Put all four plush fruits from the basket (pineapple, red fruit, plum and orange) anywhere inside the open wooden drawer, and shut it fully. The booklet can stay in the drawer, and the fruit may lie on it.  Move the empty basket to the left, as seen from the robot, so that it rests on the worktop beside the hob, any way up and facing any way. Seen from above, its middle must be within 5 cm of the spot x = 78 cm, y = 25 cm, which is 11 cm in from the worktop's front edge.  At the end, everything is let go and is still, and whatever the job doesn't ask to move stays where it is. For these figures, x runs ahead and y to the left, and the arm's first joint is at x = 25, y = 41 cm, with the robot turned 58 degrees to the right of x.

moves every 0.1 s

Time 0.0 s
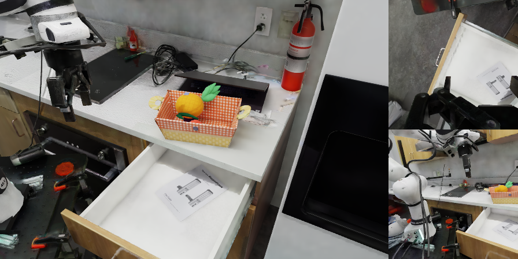C538 R431601393506598480506520598088e308529390

R510502511501493501500
R521504522501486502500
R522504523501486502500
R528504529502483503500
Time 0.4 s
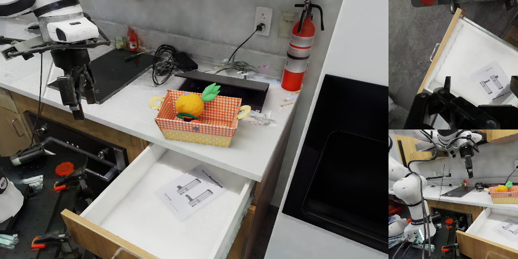C538 R435603397507598481496519598088e312527388

R533503532502481504500
R529501528502483503500
R532502531502482504500
R534502534503481504500
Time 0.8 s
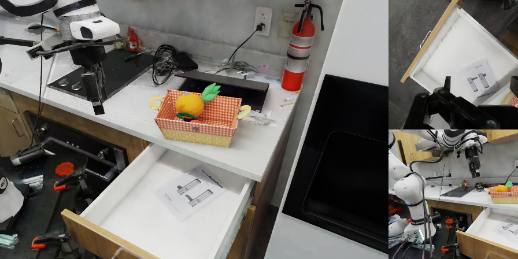C538 R442604404508598483479518596088e321523387

R529501529503483503500
R532502532503482504500
R534502534503480504500
R529501530503483503500
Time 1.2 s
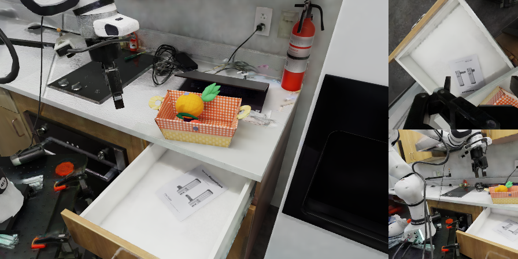C538 R450605412508599485461517591088e330520387

R531502533503482504500
R534502535503481504500
R529501530503484503500
R532502533503482504500
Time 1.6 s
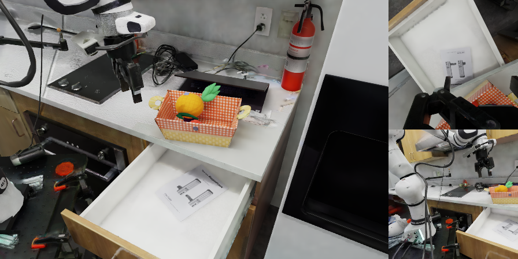C538 R457607420508599488446514583088e340519389

R534503535503480504500
R530501530503483503500
R532502533503482503500
R534502535504481504500
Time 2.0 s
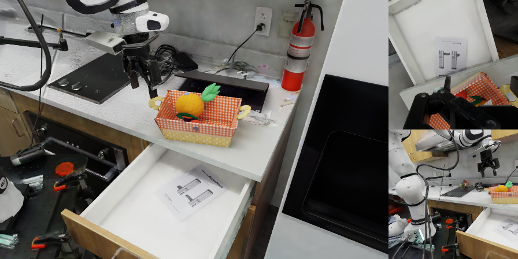C538 R464608427507599490434512574088e349518390

R530501531504484503500
R533502533504482503500
R535502535503480504500
R530501531503483503500
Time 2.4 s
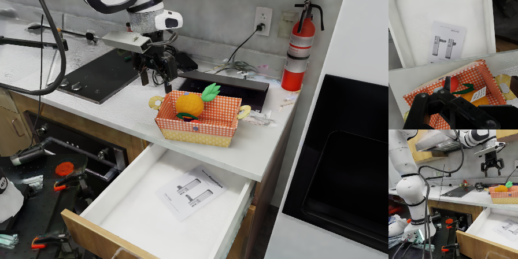C538 R472610436506600493420509559088e360519393

R532502534503482504500
R533502536503481504500
R528500531503484504500
R528501531503483504500
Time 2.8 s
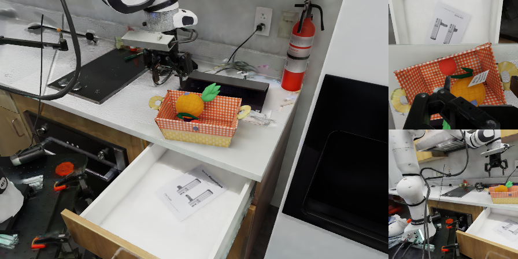C538 R480611444506600496412507547088e370521396

R527500530502483505500
R526499528502484505500
R519498522502488504500
R517498520502490504500
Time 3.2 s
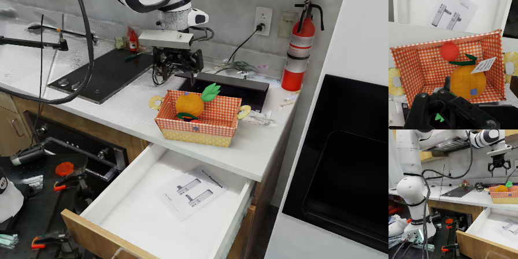C538 R487613451503600498405504532088e379524399

R515498517502491503500
R513497516502491503500
R512497515502492503500
R510496513501493503500
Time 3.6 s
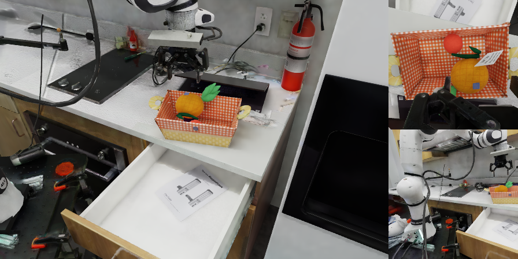C538 R490613455503600499403503525088e384527401

R509496512501494503500
R508496512501494503500
R508496511501494503500
R507496510501495502500
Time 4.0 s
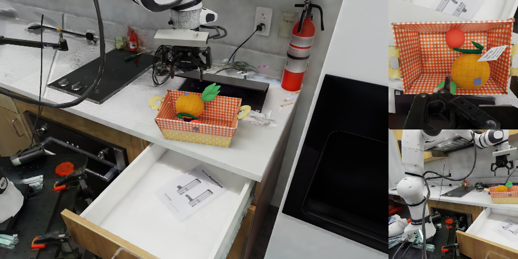C538 R492614458501600499402501520088e387528402

R505496507501496502500
R503496505501497502500
R502495503
R501495503
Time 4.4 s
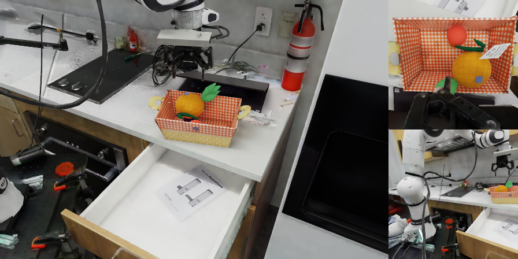C538 R494614458501600500402501518088e388529402

R500495502
R500495502
R500496503
R500497502
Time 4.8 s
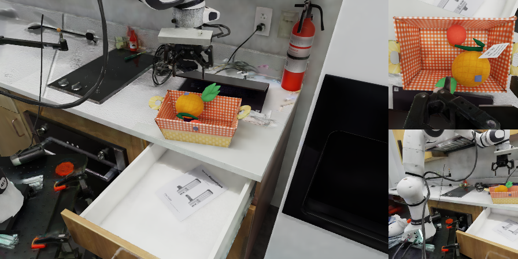C538 R494613459500600500402500517088e389529403

R500499502
hold
hold
hold
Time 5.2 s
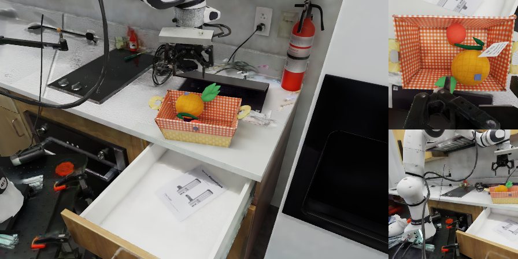C538 R494613459499600500401499517088e389530403

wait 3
R500513507
R500526514
R500537519
R502547519
R503551515
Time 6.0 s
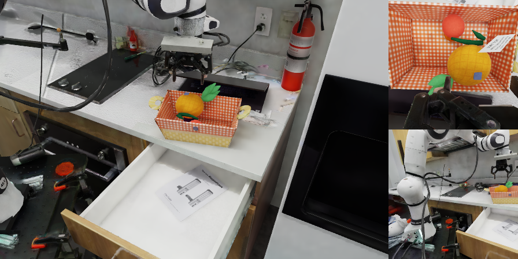C538 R493622464497600501401497515088e392532405

R503549510499502497500
R503536504499502497500
R502529500498502497500
R503523497498502496500
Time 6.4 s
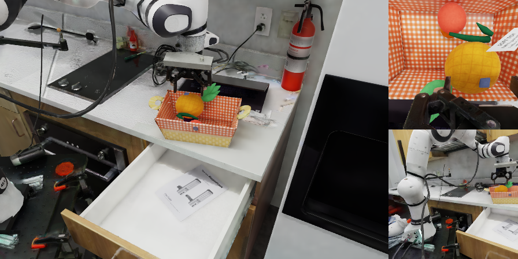C538 R493634467496600502401496516088e396535407

R503521496498502496500
R503520496498501496500
R503518495498501496500
R503516495498501496500
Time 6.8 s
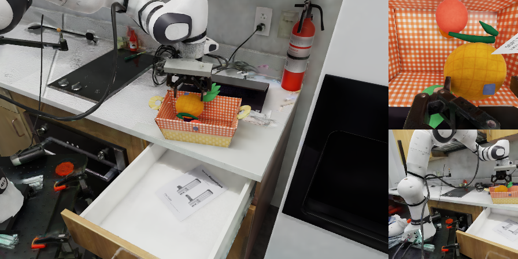C538 R493639468496600502401496516088e397536407

R503514494497501496500
R503513494497501496500
R503513494497501496500
R503512495498502496500
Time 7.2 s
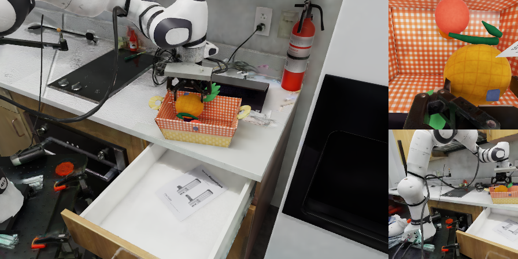C538 R493641468496600502401496515088e398537407

R503509495498502496500
R503506494498502496500
R503504494498501496500
R503503494498501496500
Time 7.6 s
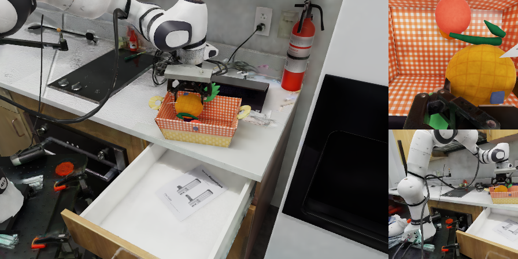C538 R493643468497600502401497516088e399537407

R501503494498501497500
R500501495498501498500
R499499496
R499497498
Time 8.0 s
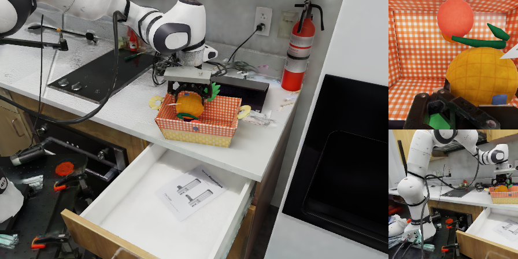C538 R494645467499600500401499517088e399537407

R499496498
R498497499
R499498499
hold
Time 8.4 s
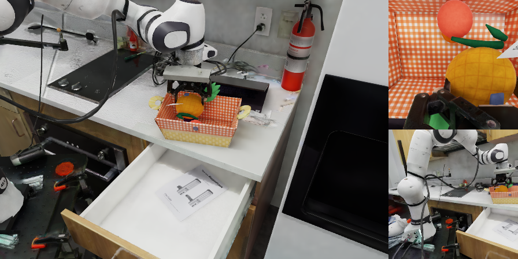C538 R494644466500600500401500517088e398537407

hold
hold
hold
R500500500500500500460
R500500500500500500460
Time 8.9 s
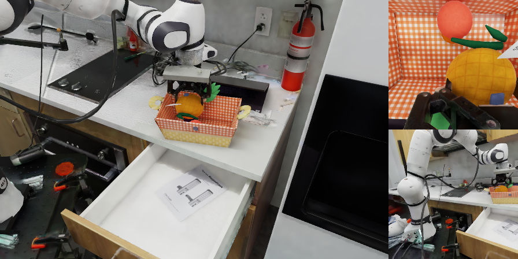C538 R494644466500600500401500517080e398537407

R500500501500500500460
R500501501500500500460
R500501501500500500460
R500501501500500500460
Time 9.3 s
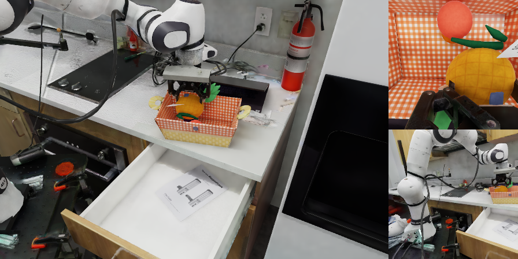C538 R494644466500600500401500517076e397536407

R500501501
R500501501
R500501500
R500500500
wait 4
R500482499
R499464498
R495449491
R491439484
R485438475
